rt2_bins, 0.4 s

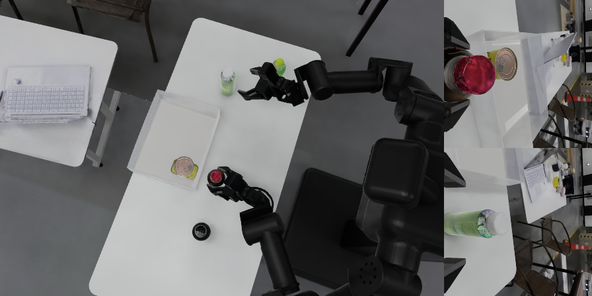R 531 -309 170, 86 -14 -50, -16 -99 -1, 88. L 519 57 110, 84 -20 -50, -23 -97 1, 66. Camera 410 282 1540, 8 -23 -97, -94 -33 0

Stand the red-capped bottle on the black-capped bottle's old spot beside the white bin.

0 128 128 128 128 128 128 44 127 109 119 127 127 106 196
